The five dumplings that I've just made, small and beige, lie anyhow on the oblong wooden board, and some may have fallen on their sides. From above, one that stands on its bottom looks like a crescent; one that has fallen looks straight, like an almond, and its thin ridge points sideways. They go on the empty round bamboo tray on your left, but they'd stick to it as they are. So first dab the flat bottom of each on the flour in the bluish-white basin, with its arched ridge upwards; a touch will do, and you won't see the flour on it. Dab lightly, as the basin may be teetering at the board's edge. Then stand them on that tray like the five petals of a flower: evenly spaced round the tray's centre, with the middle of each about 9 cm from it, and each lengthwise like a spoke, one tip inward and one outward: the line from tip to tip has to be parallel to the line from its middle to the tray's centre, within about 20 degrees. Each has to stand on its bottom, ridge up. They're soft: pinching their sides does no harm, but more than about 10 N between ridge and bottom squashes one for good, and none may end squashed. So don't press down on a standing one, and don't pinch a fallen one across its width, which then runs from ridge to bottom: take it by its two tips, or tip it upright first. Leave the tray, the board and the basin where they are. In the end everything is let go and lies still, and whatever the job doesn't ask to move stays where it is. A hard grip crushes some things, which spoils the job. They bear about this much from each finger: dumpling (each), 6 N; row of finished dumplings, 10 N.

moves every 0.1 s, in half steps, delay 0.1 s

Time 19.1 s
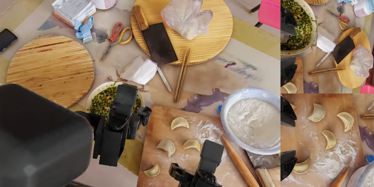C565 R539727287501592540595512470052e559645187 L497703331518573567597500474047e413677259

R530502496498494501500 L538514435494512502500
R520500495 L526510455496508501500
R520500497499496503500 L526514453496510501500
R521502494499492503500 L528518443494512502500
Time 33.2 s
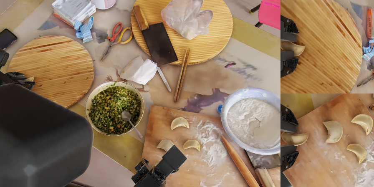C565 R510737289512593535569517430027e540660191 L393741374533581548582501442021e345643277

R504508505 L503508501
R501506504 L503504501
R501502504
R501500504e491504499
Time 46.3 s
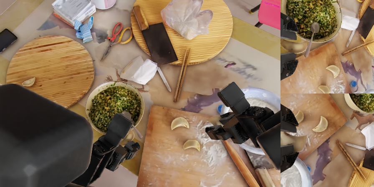C565 R562712321476591534580499560027e589620226 L489712312530582549584501445028e398677259

R547496519499514498500e497516503 L470502523497494499500
R545500518499514498500e495522504 L470500523497492499500
R559506521499520498500 L462500531499490496500
R575508524499524496500 L455502540499488496500
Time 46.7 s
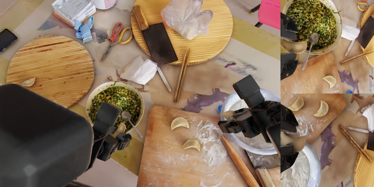C565 R572713325481591536587498550027e588623228 L482712318529582549587499450028e393676260

R548504517499516498500 L470502523499492498500
R540520516499516498500 L471500525499490498500
R547540517499522498500 L462500531499488496500
R552548515497526497500 L455500540499488496500
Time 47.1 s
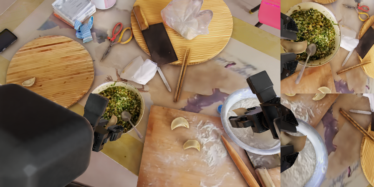C565 R582717329487592538593497538027e586628231 L475712324528582551590496457028e388675260

R542548510497520497500 L450502543497486497500
R529548509499516498500 L445500549499482496500
R520538503499512498500 L456502537499486498500
R511530500 L455502535500486500500
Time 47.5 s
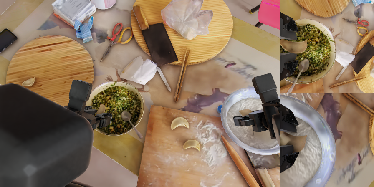C565 R588726331493593537596497526027e584634234 L466712333525582552594494466028e383674260

R506528500 L452500543499482498500
R502524499 L456502537499486498500
R503514497 L456504537500486500500
R502512495 L447504542498482501500
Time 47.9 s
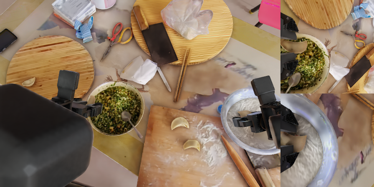C565 R588729332494592538597496526027e583637235 L456712342520581555597492477028e381673261

R502510493 L455502535498484501500
R502508493 L455500540500482500500
R502506493 L450502545502480499500
R502506493 L457502539501482502500
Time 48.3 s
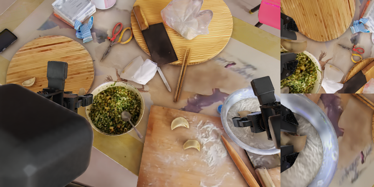C565 R588730332494592538597496526027e583637235 L448712349514581556599491488028e381673261

R502494493 L457504539501482502500
R502480495 L451506547501480502500
R501478497 L457506539501482502500
R490456501503506501500 L457508539501480502500
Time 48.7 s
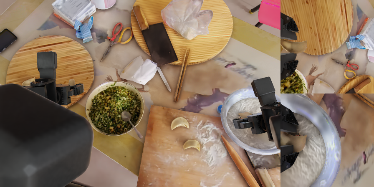C565 R589728330494593536597497526027e583636234 L440714357506582558600493501028e381673263

R482436498504512501500 L450512545501478504500
R486444503504508499500e498502484 L457510539501482504500
R473452497504514501500e491518482 L465510532499484503500
R455450486505522502500 L463512532499480504500
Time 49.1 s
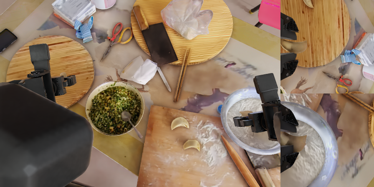C565 R583718327497593537599497514027e582637231 L430717365495582557599495516028e384674265

R453444483504522501500 L458510538501480504500
R473460495504512501500 L476506521501488502500
R468478492506512500500e489516483 L474506522499488503500
R452486479504518501500e478530474 L468510529499484504500e502500523
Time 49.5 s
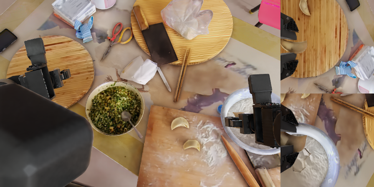C565 R574713323502592539600497501027e578644227 L425719370488582556597496526028e385674268

R437490472503520501500 L460510536499480504500e503498527
R465490485504512501500 L476508521499488504500
R463494486504512501500e497498469 L478506521499488504500
R452494479504520499500e499494462 L470510528499484504500
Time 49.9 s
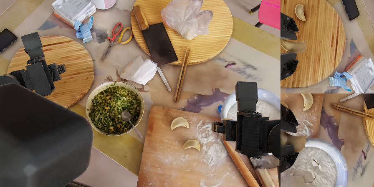C565 R565712318507591540599497489027e573650222 L419721376480582554593499536028e387674272

R435504466503518501500 L465510534499482504500
R457502479503510501500 L474506522499488503500
R460502483503512501500 L476506521499488503500
R450506480504518499500 L469510526499482504500
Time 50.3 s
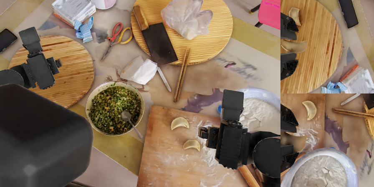C565 R555713313512591540597497478027e569652215 L413723381473582551589502545028e390674276

R430512470503518503500 L465508532499480504500e507496531
R455506480503512503500 L477504519499488503500e498494524
R460508483503512501500 L478504521499490504500
R452512479504518499500 L473510525498484505500
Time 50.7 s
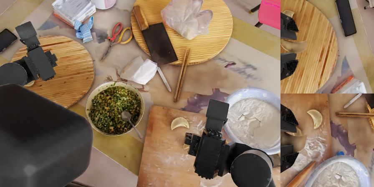C565 R545716308516590540594498467027e561658209 L408724386466581547584504554028e392674281

R432518471503520501500e447526464 L468510529498482505500
R455508480503512501500e473510478 L480504520499488503500
R455508482503510501500 L475504520497488503500
R450512478504518501500 L469508526498484505500
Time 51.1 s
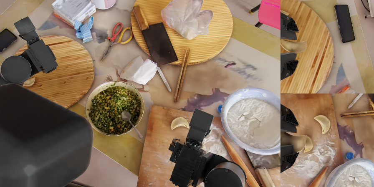C565 R537719304520590539591498458027e553661204 L403726389461582542579507561028e394673286

R432518469503520503500 L465508532498480505500
R457510479501512502500 L480506520499488503500
R455510480501510502500 L480506520499488503500
R452514479504518499500 L474516522498484505500e506486536
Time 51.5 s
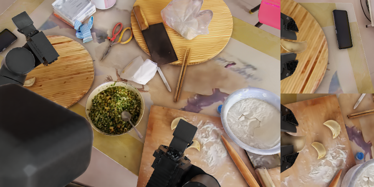C565 R526723298526589537584498446027e539665198 L397729395453581535571510570028e397670293

R431520467503520503500e407508459 L471516525498482505500e509482543
R454512478501512504500e433504473 L483508517497490503500
R462520484501512504500 L487512511497488503500
R473528489504516499500 L489522510497486503500
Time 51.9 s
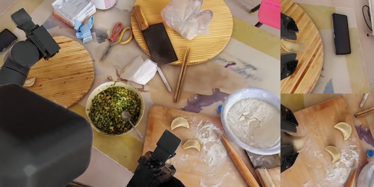C565 R518726294529589536579499438027e527665193 L394731398449581530564513576028e399668298

R459534481501516502500 L491522510497488503500
R469526485500514500500 L493516509499490503500
R478518491501510502500 L496512506499492503500
R490518497 L499512503
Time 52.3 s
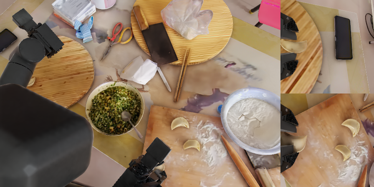C565 R511733290532589533572500431027e520665191 L392736399446581524557515581028e403666303

R500518500502504499500 L499512503501498502500
R503516503 L498512501501498502500
R501512502e511504507 L500510500498498501500e493492511
R504510505502504499500e515504507 L501506502e492492513
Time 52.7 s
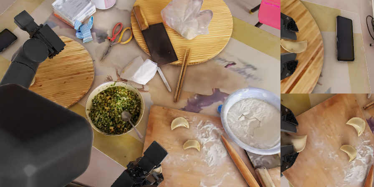C565 R510736290532589533571500430027e519665190 L392738399446581522556515581028e404665305

R504508505 L496504501499498503500
R503508503 L498506501
R506508504 L500508500
R506504506 L498504501
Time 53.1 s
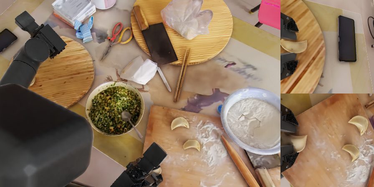C565 R510738289533589533570500429027e520665191 L392740399445581521555516582028e404664306

R506500506
R505498507
R505498507
R505496507
R505496507
R504496505
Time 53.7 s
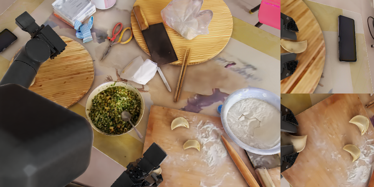C565 R510739290533589533570500429027e520665191 L392740399445581522555516582028e404664306

R503498503
hold
hold
hold
R503498501500502500525 L500498500501498502525
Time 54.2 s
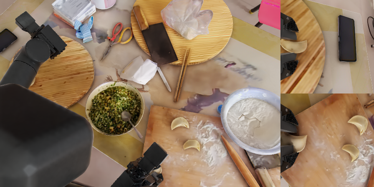C565 R511738290533588533570500429027e520665191 L392740399445580522555516582028e404664306

R500496500500502500525 L500498500501498502525
R500486500500500500519 L506472498501504497519
R499476498498500501508 L507446495505508496507
R500472500499502504500 L519446481511514494500
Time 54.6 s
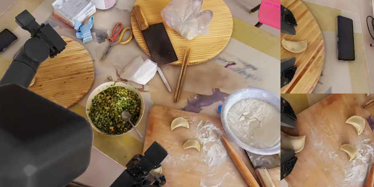C565 R511736290533588533570500428050e521665191 L393734400446580525558514581052e401666302

R501472504503502508500 L535460462511520490500
R503474503505502507500e515494495 L535472456509520490500
R505482502505504507500 L535478456508518493500
R503488503503504509500 L544484450507520491500
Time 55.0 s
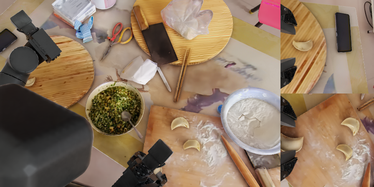C565 R512730292529589535568506427051e522664190 L401726393456581539569503572052e394671290

R503490503504504511500 L551488446509520490500
R505494502502502506500 L530494466506512494500
R505496502502502506500 L532494465504512494500
R502496506503502509500 L543486459506518492500
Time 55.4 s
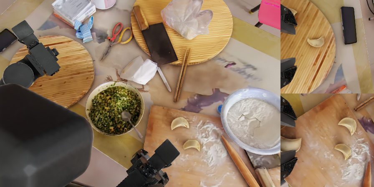C565 R512729293525590537566512426051e524663189 L409723385465581547577496564052e390674280

R505496507505504509500 L553488447505522490500
R505498502504502505500 L531494463504514494500
R503498501502502506500e521496499 L532494465504514494500
R504498505503504509500e523496500 L542486457504518492500
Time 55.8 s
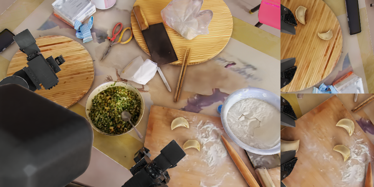C565 R513728294520590539564519425051e526663188 L419720376478581555585488551052e385674271

R505496509503504509500 L551486448503520490500
R504498505502502506500 L534492464502514493500
R507498508504502505500 L534492464502514493500
R508498512503502509500 L544486457504518492500
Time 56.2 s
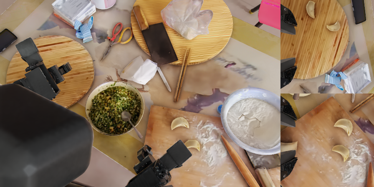C565 R514727296516590541561524425051e528662188 L428716369490580559590481540052e381673265

R511498513503504509500 L553486447502522493500
R510500509504502505500 L533492463501514496500
R508502512503502508500 L534492464501514496500
R512502517501504510500 L546492456502518493500
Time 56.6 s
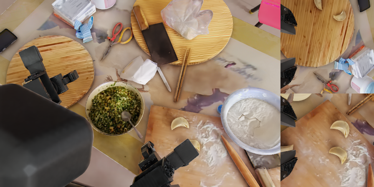C565 R515727299511589543558529424051e530662189 L435714362499579561593478531052e379672260

R520500525503504508500 L556490448502522493500
R514500516e519504512 L534496464499514496500
R514500516499502504500e519506517 L532498465499514498500e503500480
R514502522500504506500 L544498457501518497500e502500476
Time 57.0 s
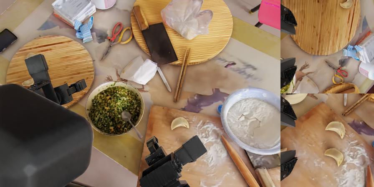C565 R518727303508589544555533423051e532664192 L444713354510579561595475518052e377671257

R521502529500504506500 L553498447501520496500
R511502517500502506500 L536500464499512498500
R515502518499504503500 L534500464499514498500
R514504522496504506500 L544500457499518498500
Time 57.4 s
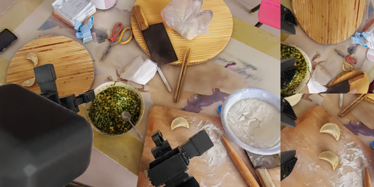C565 R521727308506589544552535422051e534666196 L453712346519578559596472507052e377671254

R518502527496504506500 L553502447498520501500
R517500517 L537502466500514500500
R512502517494504502500 L537500468500514500500
R514504521491504503500 L545500459501518502500
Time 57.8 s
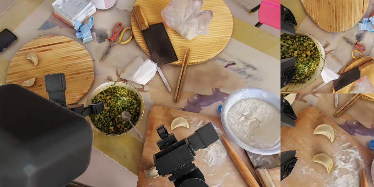C565 R524727312504591541549534420051e536668202 L461713337525579556596472495052e377671254

R517500530491504503500e519514548 L555498451501522502500
R513500519494504500500e520506533 L537496468500514500500e516506496
R513502519494504500500 L538496469501514502500e520508495
R511506519490502501500 L545500459501516504500
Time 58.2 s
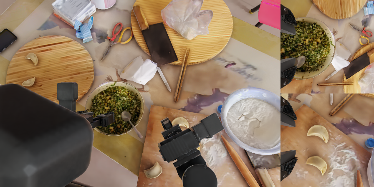C565 R527727316504593536546530416051e538670210 L470713329531579553595474483052e379672254

R516502526489502500500 L555498451501520504500
R509500518494502500500 L537498468501514502500
R505502515494502500500 L538498469501514504500
R507504513489502500500e522500539 L545502460503518508500
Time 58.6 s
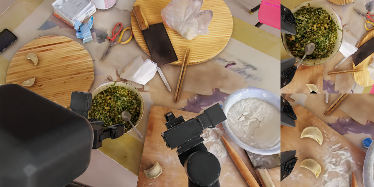C565 R530727321505595530544525414051e540672218 L480713319535580549592478469052e384673255

R509502518487502500500e529498545 L557498452502520506500
R508502512492502501500 L536498470501512504500
R506502511494502500500 L538498469501514504500
R508504510489502500500 L545502460505518507500
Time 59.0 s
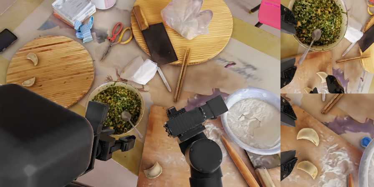C565 R532727323506597523542519411051e545671225 L489713311538581545589482458052e389675256

R505502515489504500500e559478545 L556498450505522507500
R505502509491502499500 L537498468502514506500
R505504507491500499500 L539504471504514505500
R502504506489502500500 L545512460505520509500
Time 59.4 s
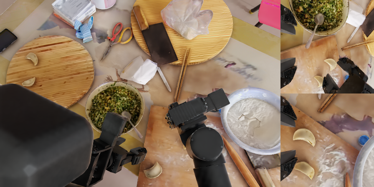C565 R533727325505598518540514410051e553667232 L496713304539581543585486449052e395676258

R510502509489502498500 L554512449505524509500
R505504509489500498500 L546524462507522508500
R506504506489502498500e540464547 L534534471507518508500
R505504502490502497500e531468540 L526534478507516508500
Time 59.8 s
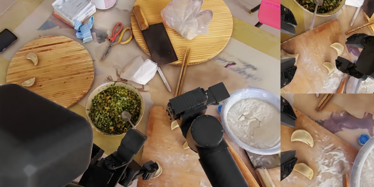C565 R534728327507599509538506408051e562661241 L506719295541582540575495434052e401677262

R506502504493500498500 L525528480506514504500e510500528
R501502502 L517520488503508503500e506500528
R503502501496502499500 L511518494503506503500
R500504500e517478524 L509516495
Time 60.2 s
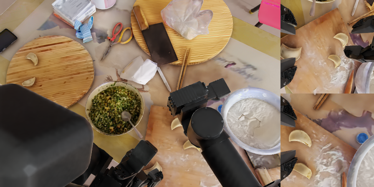C565 R535728328507600507538504407051e565657245 L509723292541582539571498430052e402677265

R503504501496500499500e520476525 L507514495503504501500
R505502502 L505512496
R501502502496500499500 L504512501
R503504501 L504510501501502502500
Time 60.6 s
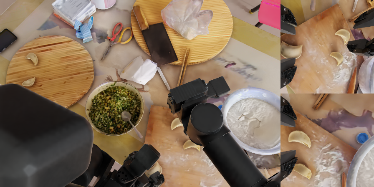C565 R536728329508600505537501407051e568654249 L510726291541582539569499428052e403677267

Re517478517 L504510499e501498521
R499502498e522472520 L506508498503502501500e500498523
R504500501 L502508499
hold
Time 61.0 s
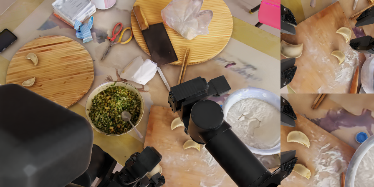C565 R536728330508600504537501407051e569651251 L511727290541582539568500427052e403677269

hold
R499502496 L501500504
R499502496 L501500504
hold
hold
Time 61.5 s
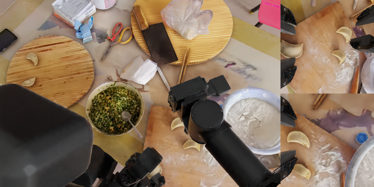C565 R536728329508600504537501407051e569651251 L511728291541582539568500427052e403677268

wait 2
R499518498498502501495 L501518502499496498495
R497532497498504501495 L503532501499490498495
R496536495498504501495 L499536496498490501495
R499526498500502500495e504492511 L503526490498494501495
R500520500499500498495e507486514 L502520495498498501495
